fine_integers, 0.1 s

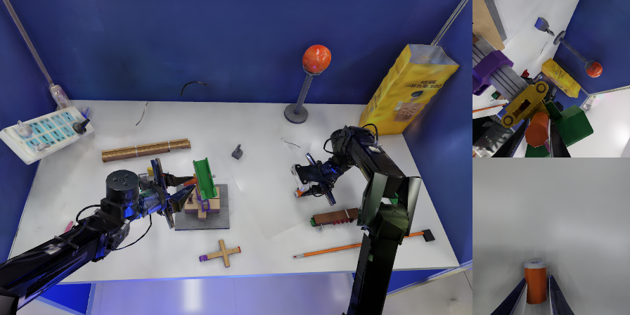R 414 -285 17, -13 48 -87, 97 25 0, 19. L 368 42 164, 57 -75 -34, 67 18 73, 16. Camera -2 9 853, 54 -10 -84, -6 -99 8
41358,-28492,1689,-16452,-21311,-4364,1941,36829,4238,16398,15026,11858,-320,1638

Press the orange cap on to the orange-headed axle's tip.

41319,-28487,2915,-16444,-21321,-4355,962,36844,4260,16373,15026,11860,-319,236
